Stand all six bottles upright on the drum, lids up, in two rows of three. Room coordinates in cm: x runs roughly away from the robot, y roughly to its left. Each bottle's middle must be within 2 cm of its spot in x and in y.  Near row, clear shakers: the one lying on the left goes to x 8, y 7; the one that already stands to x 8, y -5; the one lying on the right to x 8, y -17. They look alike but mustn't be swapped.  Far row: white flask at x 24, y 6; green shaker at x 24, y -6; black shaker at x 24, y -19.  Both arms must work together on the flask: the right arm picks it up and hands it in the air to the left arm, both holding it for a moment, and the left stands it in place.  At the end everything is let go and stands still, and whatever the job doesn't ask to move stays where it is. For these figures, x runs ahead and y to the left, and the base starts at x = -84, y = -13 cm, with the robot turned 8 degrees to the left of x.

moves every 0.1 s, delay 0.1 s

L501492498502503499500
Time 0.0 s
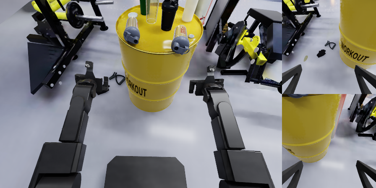C559 R579632351511554584599488495099e581609233 L444630358494553585599515498099e433608240

L501482497504507497500
L503460493510515494500
L502445490514521492500
L500435488516523493500
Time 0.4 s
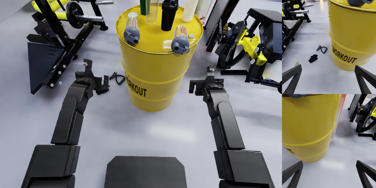C559 R579632351511554584599488495099e581609233 L450619356520544588597504477099e426605238

L503432489517525492500
L504440490515521493500
L499451492512515495500
L502467498508510496500
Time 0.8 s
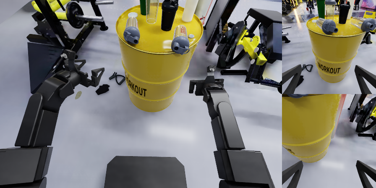C559 R579632351511554584599488495099e581609233 L453598350551523583585497448099e413600237

L503477507506506499500
L505487512504503499500
L505496514
L504502508
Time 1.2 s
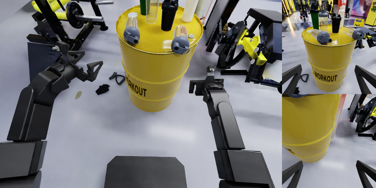C559 R579632351511554584599488495099e581609233 L454592354555518581583500444099e411598241

L502500504
L501499502
L501499502
L501499501
L502498501
L501499501
L501499501
hold
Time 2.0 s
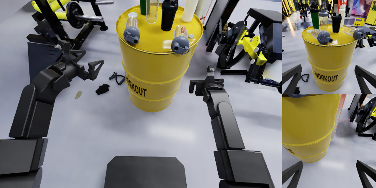C559 R579632351511554584599488495099e581609234 L454592355556518581583500444099e411598242

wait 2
B504502498
B509504495
B513506492
B517508491
B518509490
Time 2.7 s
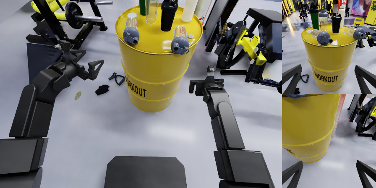C559 R580632352511554583599488494099e580609234 L455592357556518581582500443099e410598245

B518509490
B518509490
B518509490
B518509490
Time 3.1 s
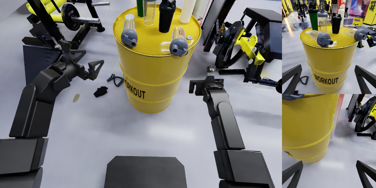C558 R577631351510554584599488496099e580608233 L452591353555518582583500444099e410597240

B518509490
B518509490
B518509490
B518509490
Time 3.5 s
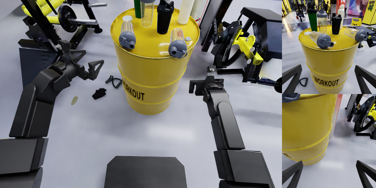C559 R579631348511554584599488495099e581608230 L454590351555518581583500444099e411596239

B518509490
B518509490
B518509490
B519509490
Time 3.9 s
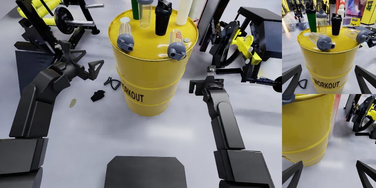C559 R575633349511554584599488495099e577610231 L450593352555518581583500444099e407599239

B519509490
B519509490
B518510490
B518510490
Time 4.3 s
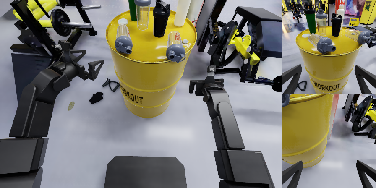C559 R577627344511554584599488496099e579604226 L452587347555518581583500444099e409593235

B518510490
B518509490
B518509490
B518509490
